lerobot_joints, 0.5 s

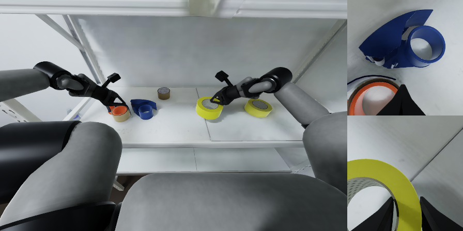R joints -16 56 -1 -136 52 68 -19, 526 -158 109, 50 49 -72, 70 -72 0, 29. L joints -5 104 4 -121 75 32 -43, 494 301 102, 35 -55 -76, -70 -69 18, 0. Torso joints 675. Base. Camera 65 55 445, 71 -1 -70, 0 -100 1
{"right_j1.pos": -15.7, "right_j2.pos": 56.2, "right_j3.pos": -0.9, "right_j4.pos": -136.1, "right_j5.pos": 52.3, "right_j6.pos": 67.6, "right_j7.pos": -19.1, "right_grip.pos": 32, "left_j1.pos": -5.0, "left_j2.pos": 104.4, "left_j3.pos": 4.4, "left_j4.pos": -121.5, "left_j5.pos": 75.4, "left_j6.pos": 32.3, "left_j7.pos": -42.8, "left_grip.pos": 0, "t1.pos": 675.5, "forward.pos": 0.0, "left.pos": 0.0, "turn_left.pos": 0.0}

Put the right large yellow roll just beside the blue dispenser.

{"right_j1.pos": -24.0, "right_j2.pos": 50.6, "right_j3.pos": -15.8, "right_j4.pos": -134.6, "right_j5.pos": 47.2, "right_j6.pos": 66.2, "right_j7.pos": -18.8, "right_grip.pos": 16, "left_j1.pos": -5.0, "left_j2.pos": 104.4, "left_j3.pos": 4.4, "left_j4.pos": -121.5, "left_j5.pos": 75.4, "left_j6.pos": 32.3, "left_j7.pos": -42.8, "left_grip.pos": 0, "t1.pos": 675.5, "forward.pos": 0.0, "left.pos": 0.0, "turn_left.pos": 0.0}
